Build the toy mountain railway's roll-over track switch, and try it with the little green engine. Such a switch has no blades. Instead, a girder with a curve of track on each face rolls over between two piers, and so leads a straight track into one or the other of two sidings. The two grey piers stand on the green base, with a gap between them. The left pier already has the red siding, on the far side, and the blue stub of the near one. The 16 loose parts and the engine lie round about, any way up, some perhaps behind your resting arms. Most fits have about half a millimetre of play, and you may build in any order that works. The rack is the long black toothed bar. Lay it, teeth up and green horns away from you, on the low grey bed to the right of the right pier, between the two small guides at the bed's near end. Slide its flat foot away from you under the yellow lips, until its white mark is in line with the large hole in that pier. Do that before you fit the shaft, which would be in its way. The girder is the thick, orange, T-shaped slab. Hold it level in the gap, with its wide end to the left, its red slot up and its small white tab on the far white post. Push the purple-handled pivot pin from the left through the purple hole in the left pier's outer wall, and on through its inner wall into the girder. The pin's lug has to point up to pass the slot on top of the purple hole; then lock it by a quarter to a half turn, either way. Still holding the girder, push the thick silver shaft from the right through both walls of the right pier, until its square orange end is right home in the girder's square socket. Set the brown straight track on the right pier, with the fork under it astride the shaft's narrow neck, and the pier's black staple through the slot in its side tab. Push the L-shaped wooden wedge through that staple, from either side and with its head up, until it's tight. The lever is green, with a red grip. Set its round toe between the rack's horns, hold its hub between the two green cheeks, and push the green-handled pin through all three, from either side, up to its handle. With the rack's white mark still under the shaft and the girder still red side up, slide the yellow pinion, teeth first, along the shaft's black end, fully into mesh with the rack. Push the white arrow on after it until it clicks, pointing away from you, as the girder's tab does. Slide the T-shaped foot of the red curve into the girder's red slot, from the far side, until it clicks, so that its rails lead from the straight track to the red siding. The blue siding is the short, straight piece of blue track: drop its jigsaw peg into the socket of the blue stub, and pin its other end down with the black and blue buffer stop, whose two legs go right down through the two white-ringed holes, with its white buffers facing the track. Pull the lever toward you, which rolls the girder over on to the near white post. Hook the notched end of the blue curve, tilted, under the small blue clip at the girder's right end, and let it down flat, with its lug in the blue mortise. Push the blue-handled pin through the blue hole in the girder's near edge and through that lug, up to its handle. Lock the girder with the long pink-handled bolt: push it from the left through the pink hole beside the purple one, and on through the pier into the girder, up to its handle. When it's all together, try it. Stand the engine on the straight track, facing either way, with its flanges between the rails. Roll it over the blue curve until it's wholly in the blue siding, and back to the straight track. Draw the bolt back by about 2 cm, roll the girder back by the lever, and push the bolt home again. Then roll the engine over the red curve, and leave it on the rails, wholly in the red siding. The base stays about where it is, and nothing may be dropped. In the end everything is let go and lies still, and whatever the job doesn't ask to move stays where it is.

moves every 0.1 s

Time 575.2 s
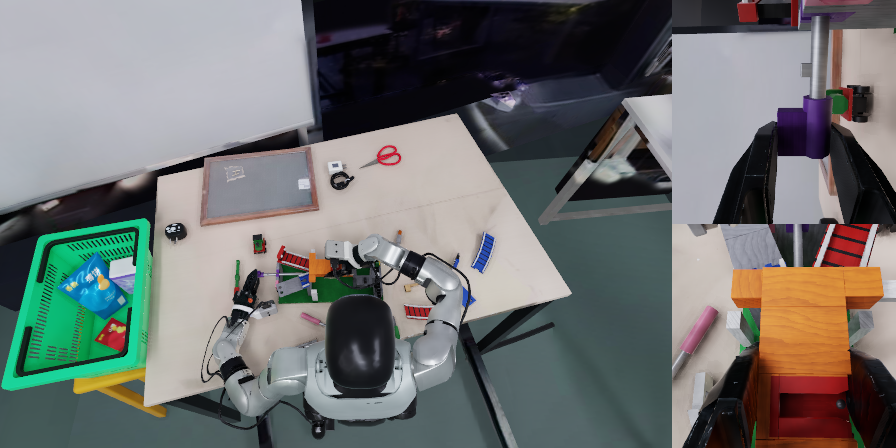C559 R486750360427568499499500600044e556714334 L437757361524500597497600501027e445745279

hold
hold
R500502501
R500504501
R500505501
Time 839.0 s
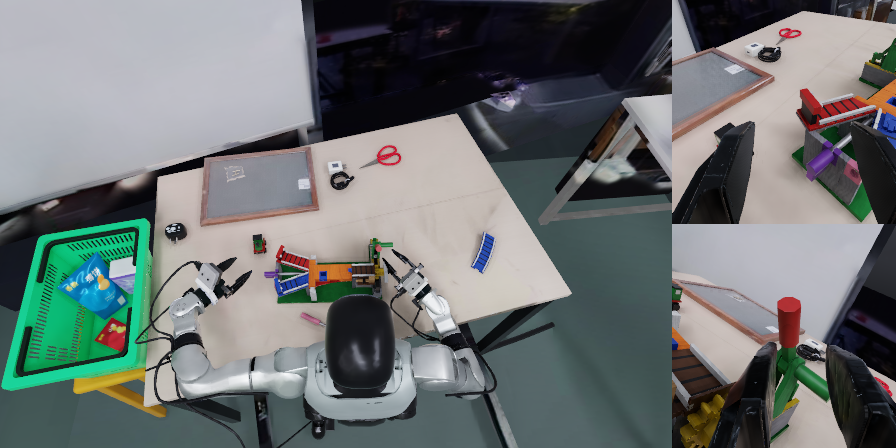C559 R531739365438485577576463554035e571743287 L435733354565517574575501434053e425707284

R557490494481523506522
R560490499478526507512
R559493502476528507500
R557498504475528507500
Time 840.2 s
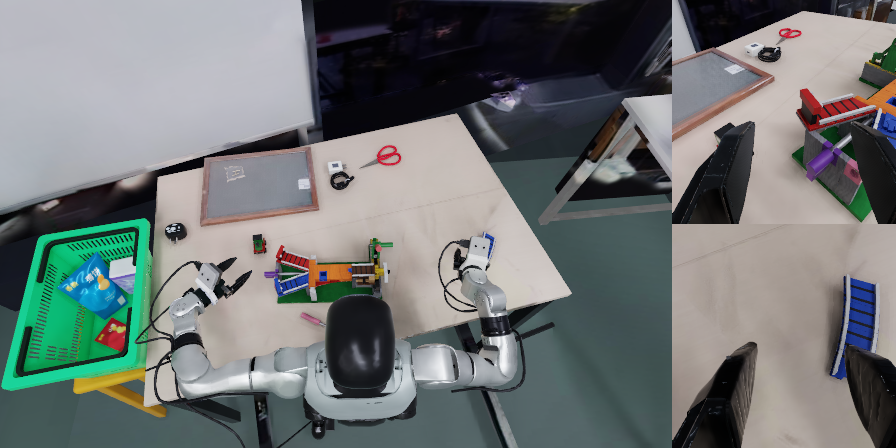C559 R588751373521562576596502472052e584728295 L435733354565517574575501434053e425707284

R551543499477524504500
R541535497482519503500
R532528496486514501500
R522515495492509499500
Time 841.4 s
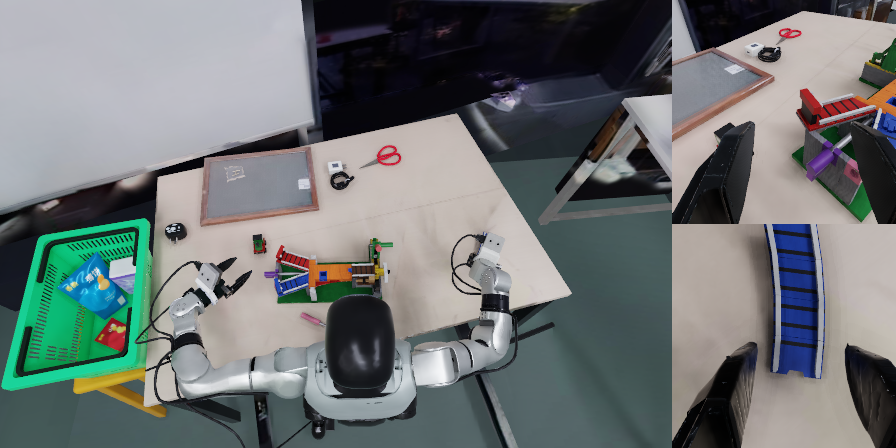C559 R601764373533577554587497451052e582726305 L435733354565517574575501434053e425707284

R502498500
hold
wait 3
R502506505
R505511508
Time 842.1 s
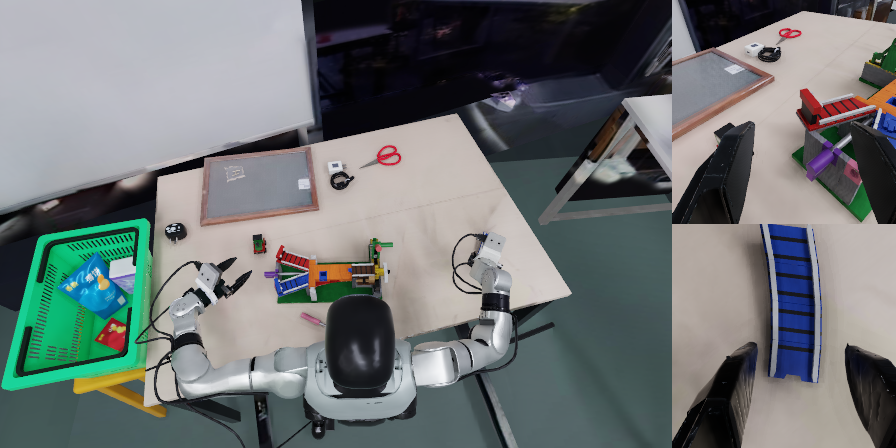C559 R602764374534577554587497451052e581725306 L435733354565517574575501434053e425707284

R506513509
R504514506
R503512505
R502511505
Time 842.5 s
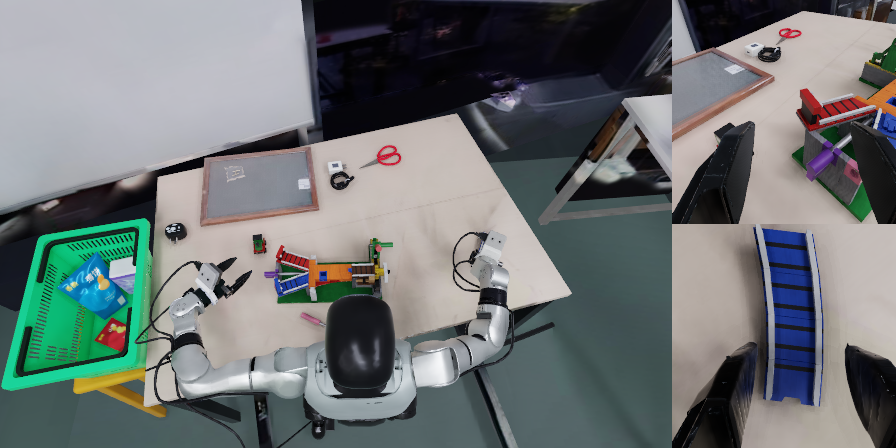C559 R604767376534577554587497450052e580725309 L435733354565517574575501434053e425707284

R501510504
R501509504
R501509504
R500508504
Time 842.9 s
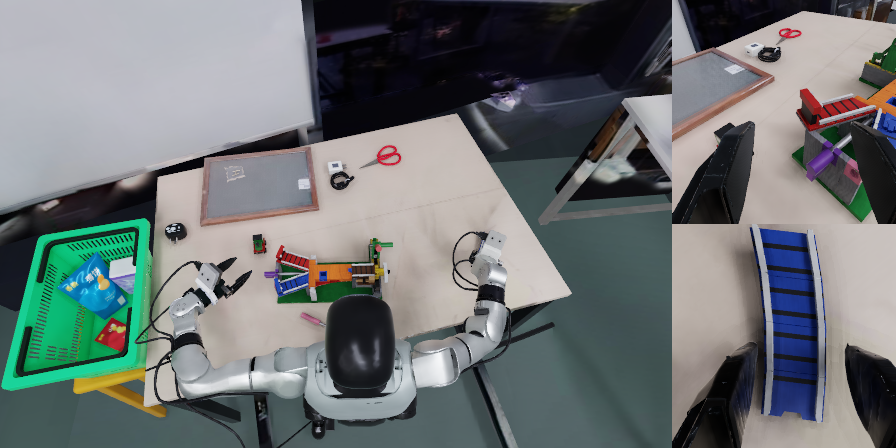C559 R605769378534577554587497450052e579725311 L435733354565517574575501434053e425707284

R500507502
R499505501
R498503501
R497502501
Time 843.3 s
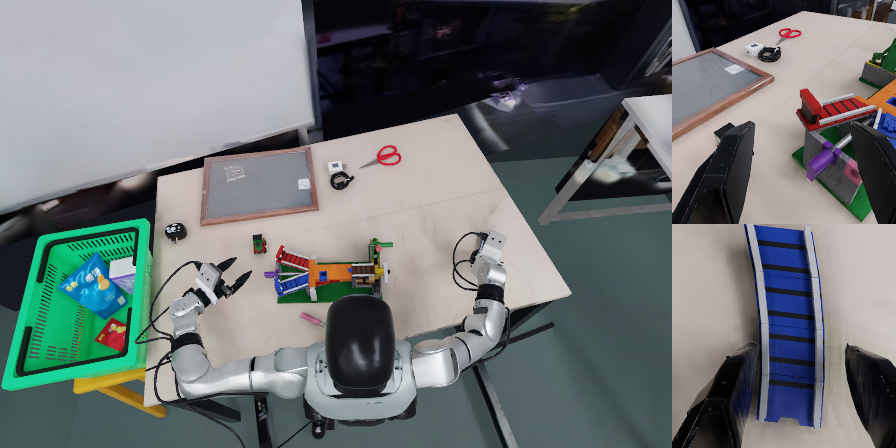C559 R606770378534577554586497450052e578725312 L435733354565517574575501434053e425707284

R497502501
R497502501500499501460
R498502501500499501460
R499501501500499500462
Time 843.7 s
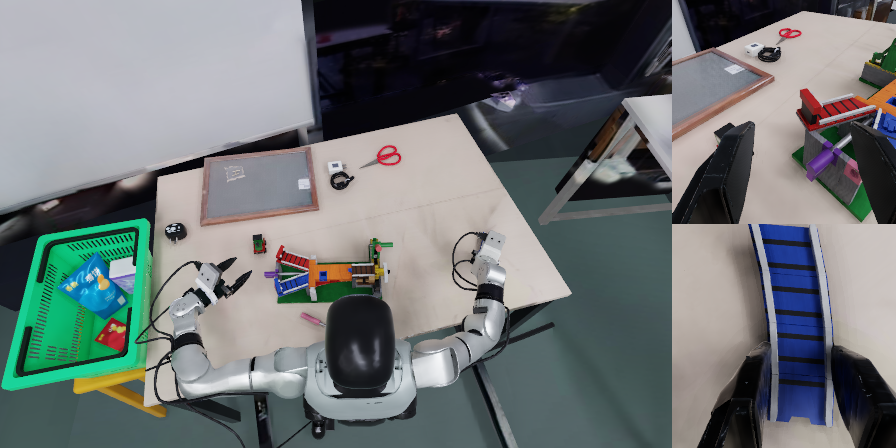C559 R605771378533577554587497450036e578725312 L435733354565517574575501434053e425707284

R499501500500499500465
R499501500500500500465
R499501500500500500465
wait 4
R499490498
R498479497
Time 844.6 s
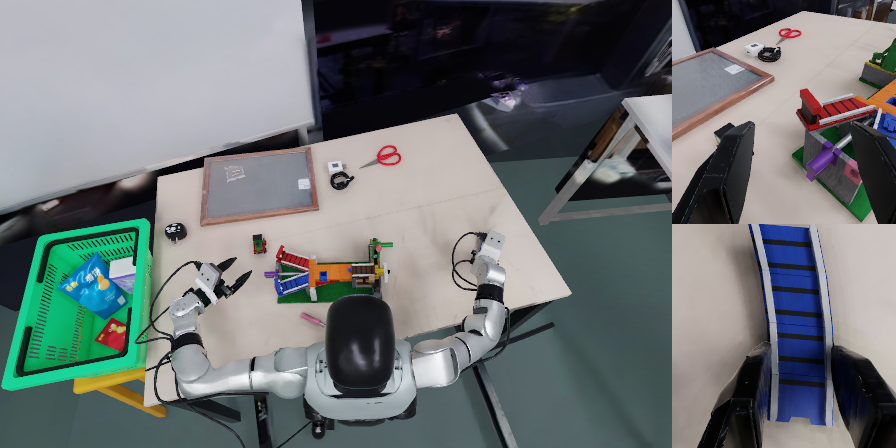C559 R605770378534577554587496451035e579725312 L435733354565517574575501434053e425707284

R485469503502495501490
R475462509504490502490
R458462516506483503490
R449463519507479503490
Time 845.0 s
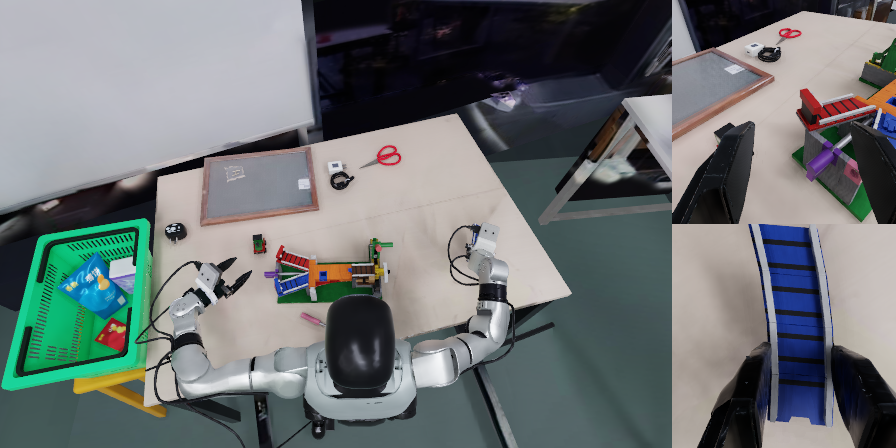C559 R595759381524576560593500463035e580723311 L435733354565517574575501434053e425707284

R442461522509476503490
R440462521508476503490
R439464518507475503490
R438466515506474502490
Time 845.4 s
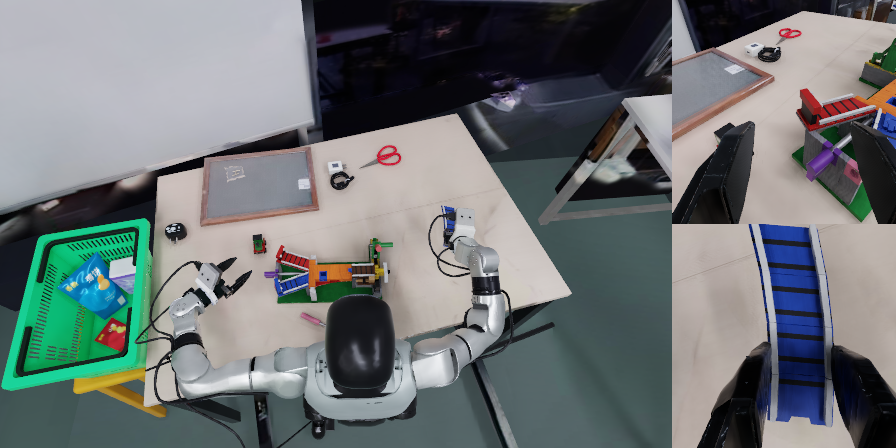C559 R574746388502570571600505492035e579720315 L435733354565517574575501434053e425707284

R437468512506473502490
R436469510505473502490
R436470506505473501490
R437472503505472500490
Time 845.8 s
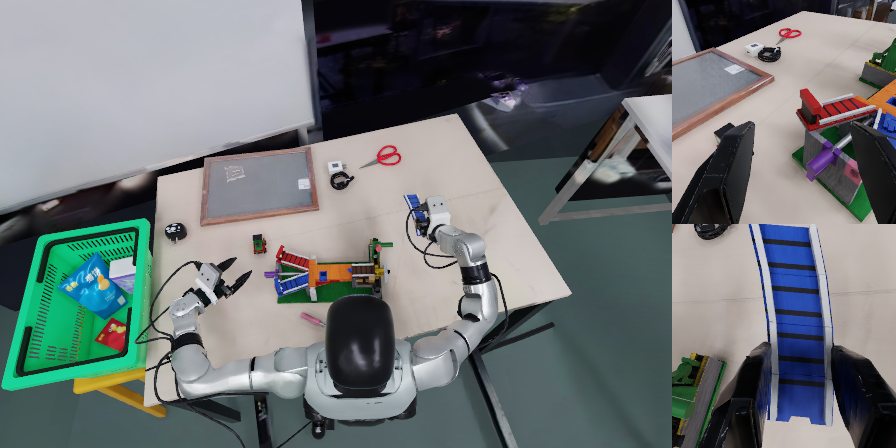C559 R553736391479566572597507522035e576716321 L435733354565517574575501434053e425707284

R437475499504470500490
R436476496504470499490
R436481490504468498490
R437485486503467498490
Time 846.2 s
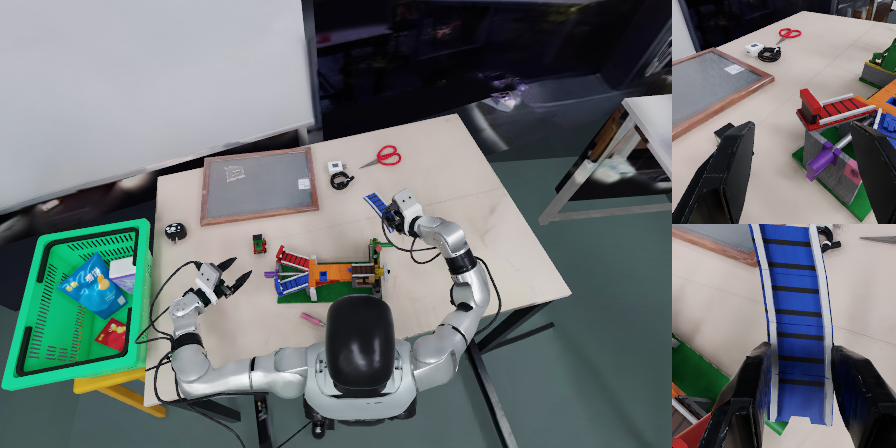C559 R527728389449562560579505562035e570710327 L435733354565517574575501434053e425707284

R439490480503465496490
R439495475503463495490
R447506469502464493490
R450512465502463493490
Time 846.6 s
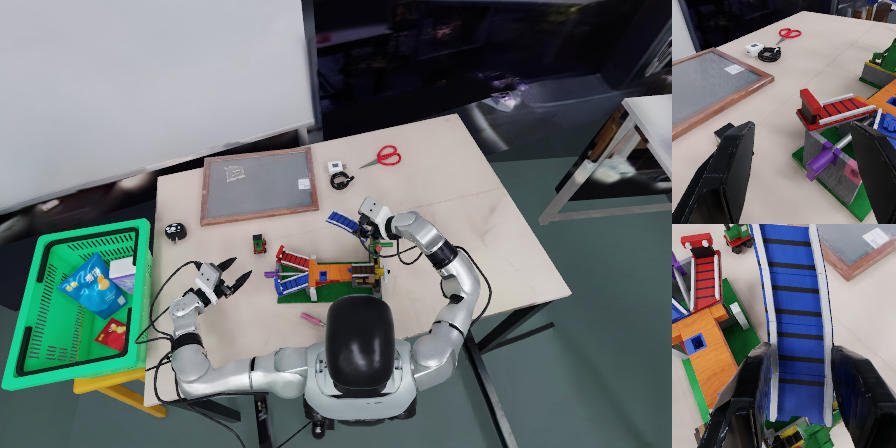C559 R506728378432565532543501590035e564706332 L435733354565517574575501434053e425707284

R459522460502463491490
R464528458502464490490
R474532462502469490490
R480531468502474492490
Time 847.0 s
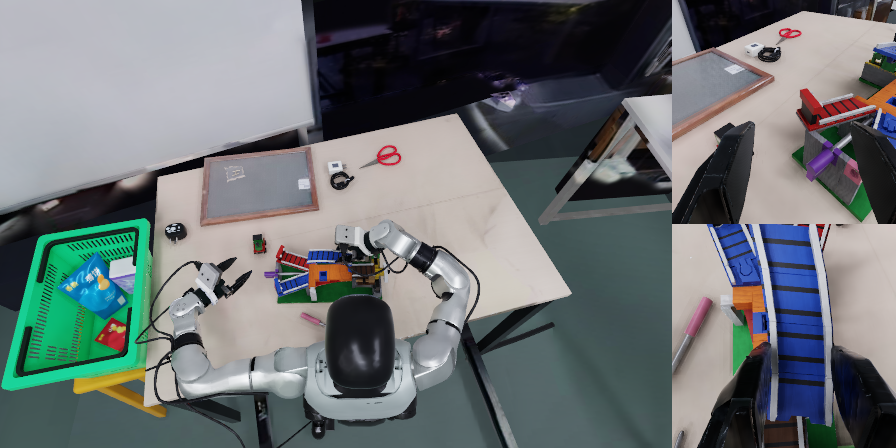C559 R494740363432573503502499600035e558708334 L435733354565517574575501434053e425707284

R489525481502484495490
R494521491502491497490
R497510499502497499490
R498501502
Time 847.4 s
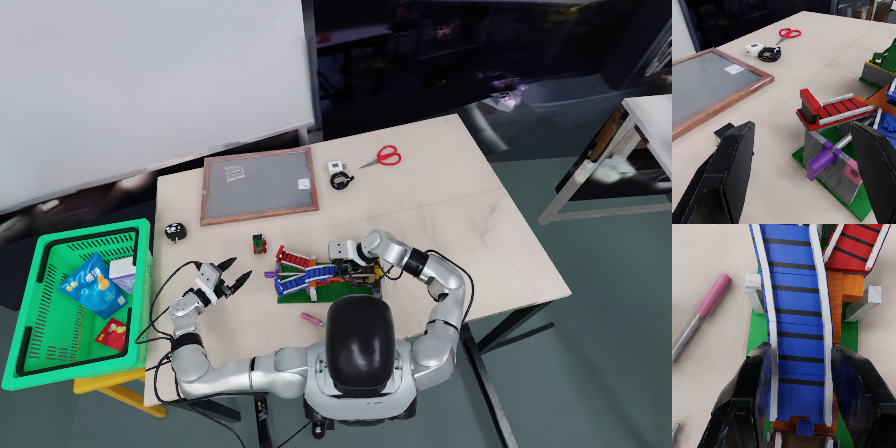C559 R492748358436576495490498600035e557711334 L435733354565517574575501434053e425707284

R499496504
R499495504
R499495504
R498495504
R499496504
R499496503
R499497502
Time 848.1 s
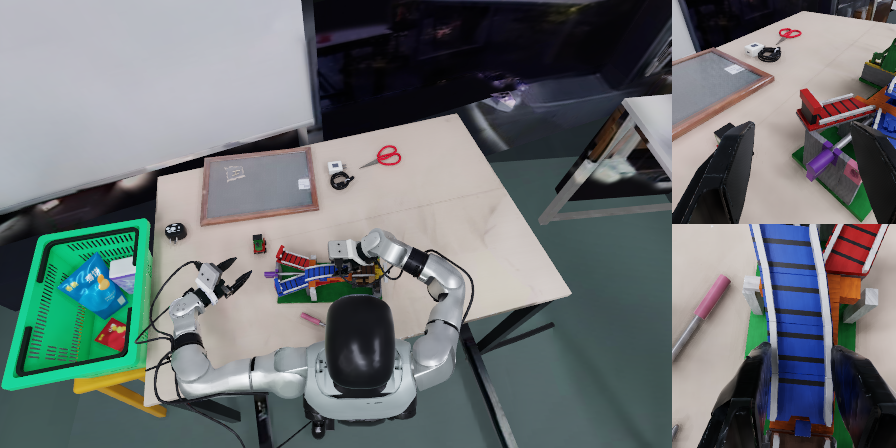C559 R491747358435576495490498599035e557711334 L435733354565517574575501434053e425707284

R500498502
hold
hold
hold
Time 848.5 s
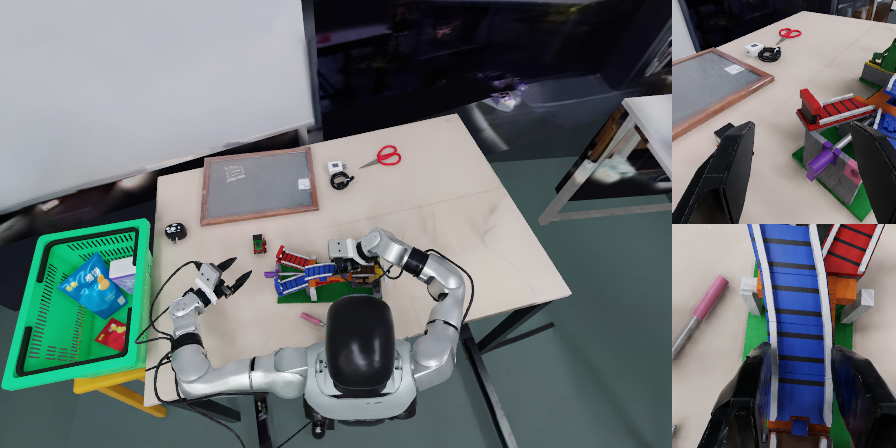C559 R491747359435576496491497600035e556711334 L435733354565517574575501434053e425707284

hold
R500502501
R501505501
R501507501
R501509499
R501510499
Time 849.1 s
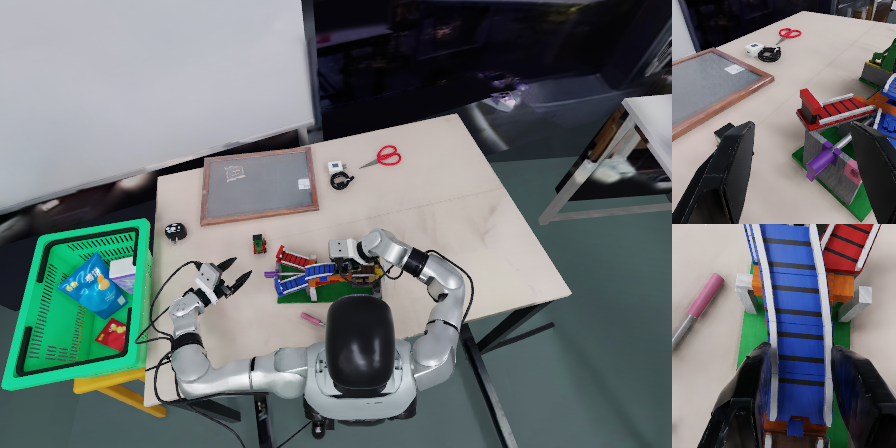C559 R492748359435576497491497600035e557711334 L435733354565517574575501434053e425707284

R501510498
R502508498
R504506499
R505504499
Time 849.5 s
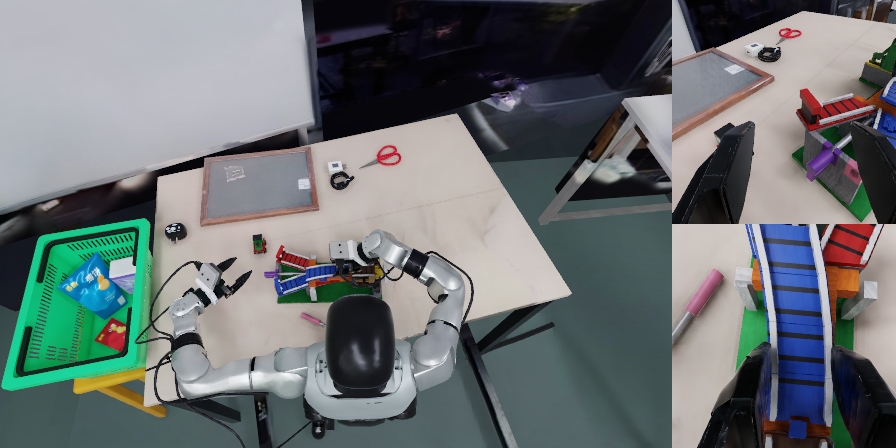C559 R492750359435576496491497600035e557712334 L435733354565517574575501434053e425707284

R507503499
R507503498
R506503497
R505503497
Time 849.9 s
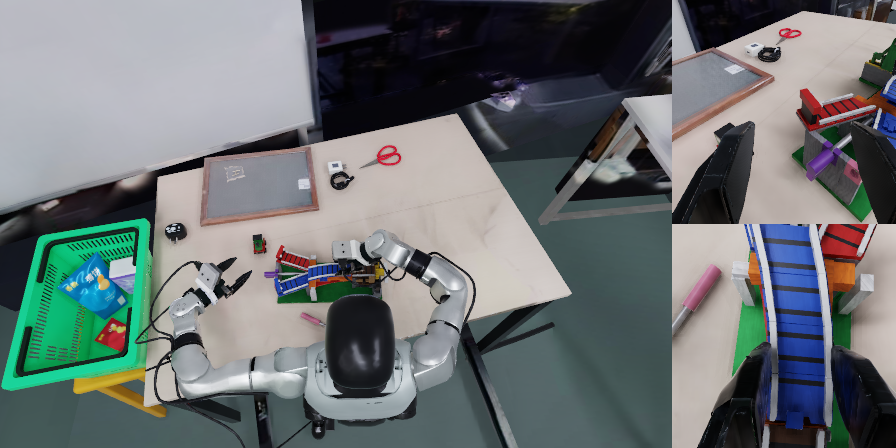C559 R493750360434575497491496600035e558712333 L435733354565517574575501434053e425707284

R504503498
R504503498
R504503498
R504503498
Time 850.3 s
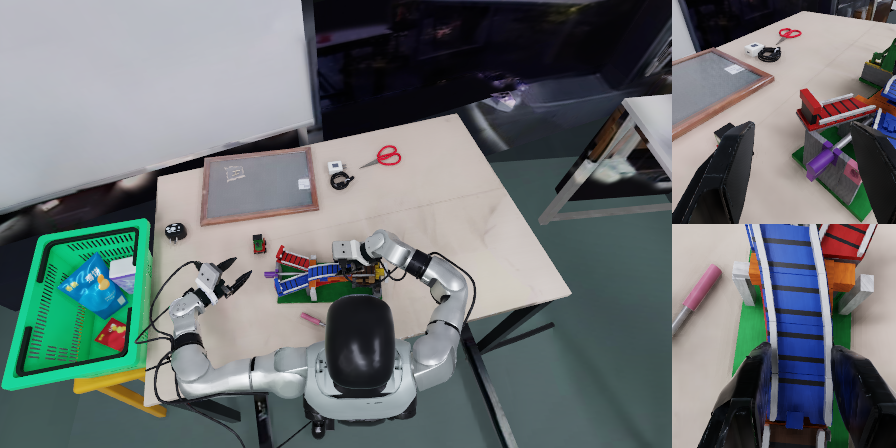C559 R494750360434575497491496599035e558712333 L435733354565517574575501434053e425707284

R504503498
R504503498
R504503499
R503503499
R503503500
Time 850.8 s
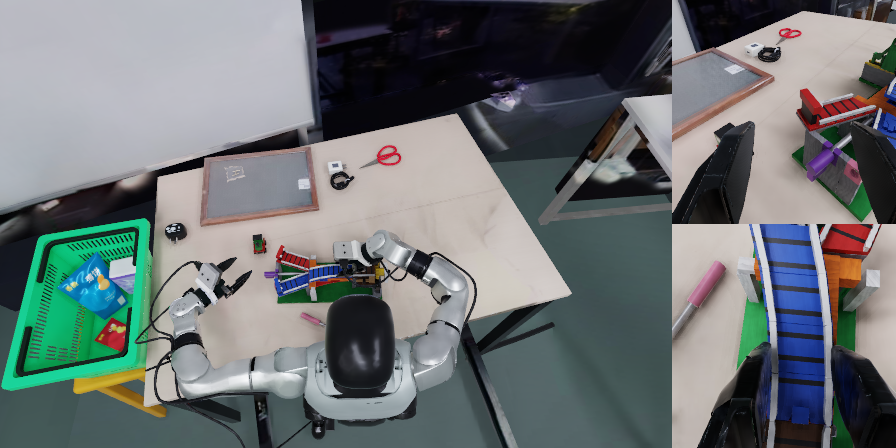C559 R494750359435576496490497599035e559712333 L435733354565517574575501434053e425707284

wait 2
R500502500500501498490
R500503500500501497490
R500503499500500495490
R500503499500500495490
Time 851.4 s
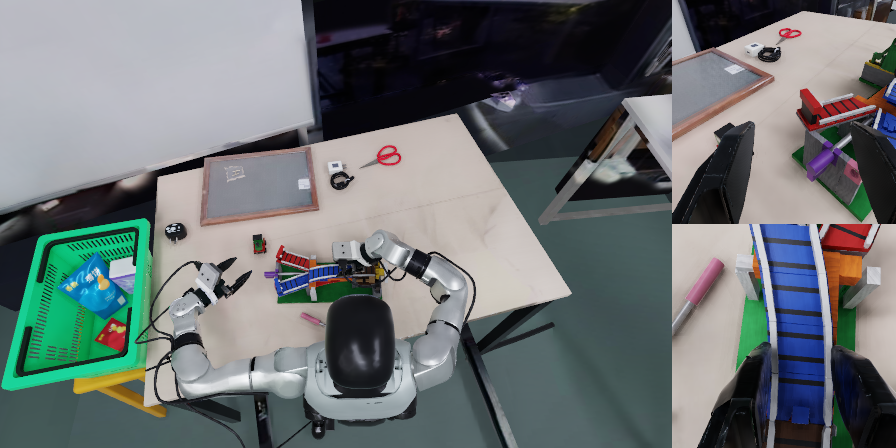C559 R494750359436577496491497600035e558712333 L435733354565517574575501434053e425707284

R500503499500500494490
R499503499500500494490
R500503500500500494490
R500503500500500495490
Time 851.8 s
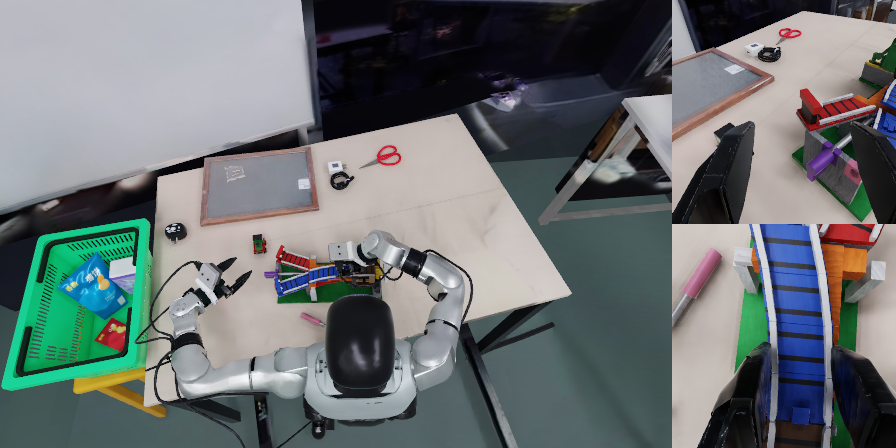C559 R494751359442581497490497599035e556710334 L435733354565517574575501434053e425707284

R499503499499500495490
R499503500499500495490
R500503500499500495490
R499502499500500496490
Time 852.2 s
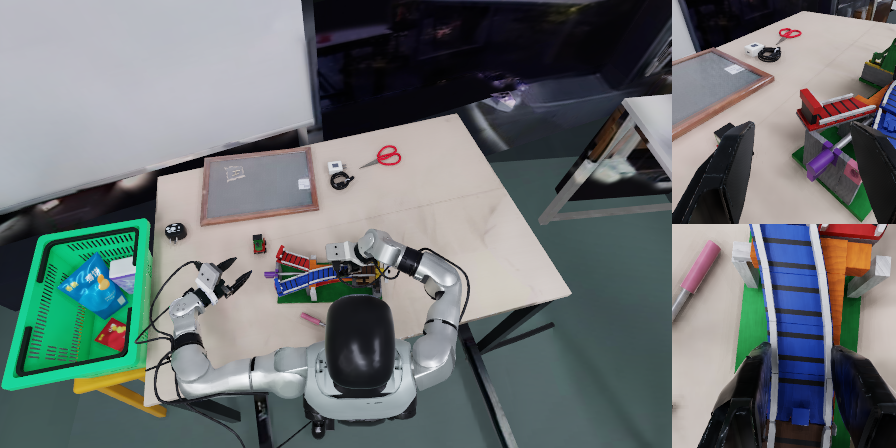C559 R494752359446584497490497599035e554709335 L435733354565517574575501434053e425707284

R499502500500500496490
R499502500500500496490
R499502500499500496490
R499502499499500497490
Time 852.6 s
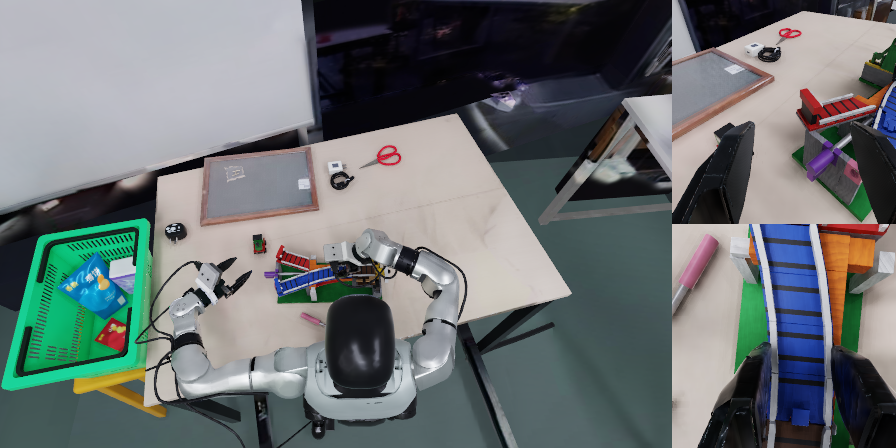C559 R494752359450586497490498599035e552708335 L435733354565517574575501434053e425707284

R499502500
hold
hold
hold
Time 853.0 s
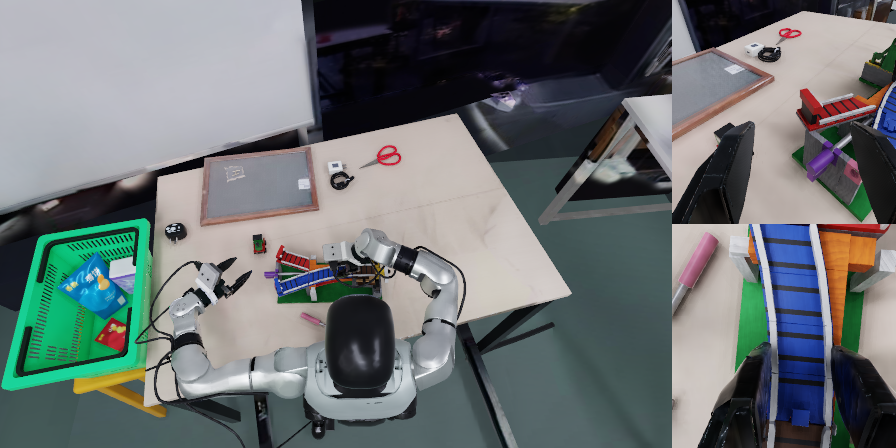C559 R494752359451587496490498599035e552708336 L435733354565517574575501434053e425707284

hold
hold
R500501499500500499516
R500501499500500499516
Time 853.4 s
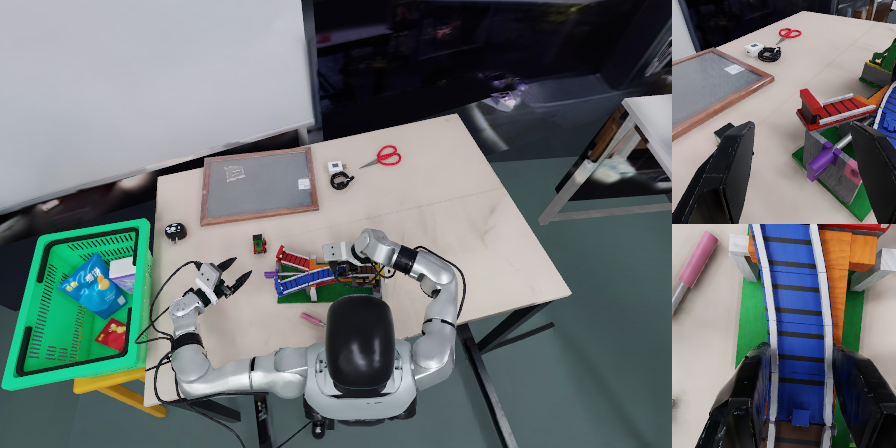C559 R494753359452588496490499600043e551708336 L435733354565517574575501434053e425707284

R499500499500500500513
R496495500
R496495500
R498497500
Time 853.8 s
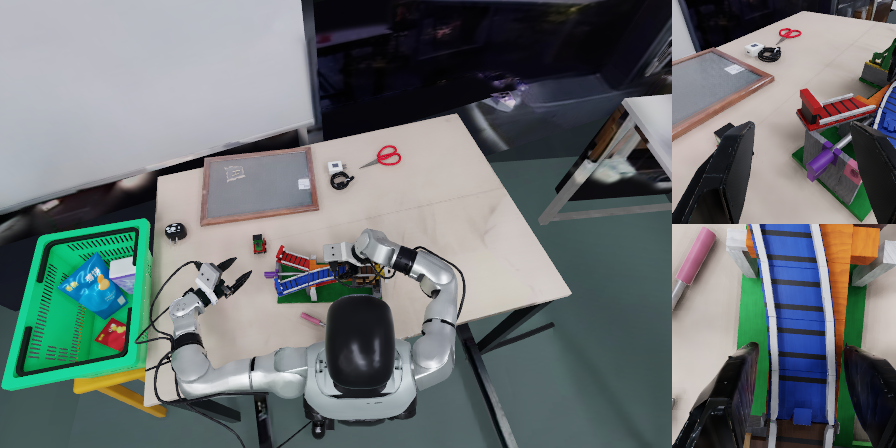C559 R494753359452588497491499600050e551708336 L435733354565517574575501434053e425707284

R499498499
hold
hold
hold
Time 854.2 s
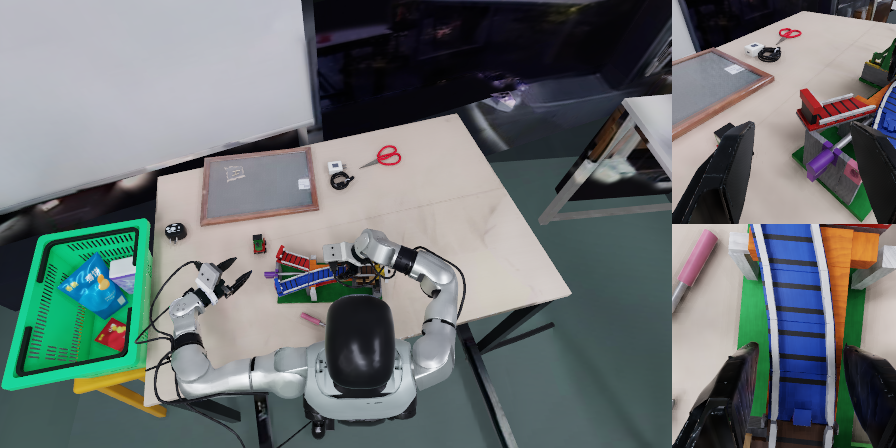C559 R494753359452587497490499600050e551708336 L435733354565517574575501434053e425707284

hold
R505492501
R510483501
R507479501505494501500
R500481500509488502500
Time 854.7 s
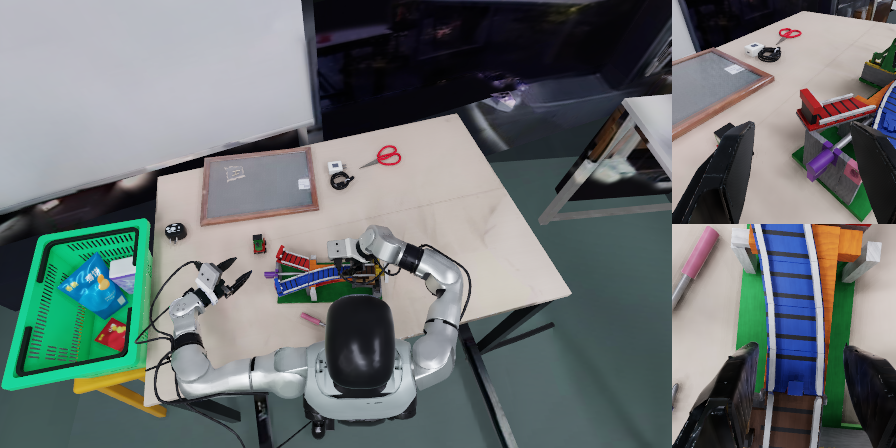C559 R497748360451587498488495599050e554705335 L435733354565517574575501434053e425707284

R491486499517479503500
R487489500522473503500
R485493494524469502500
R485494491524467502500
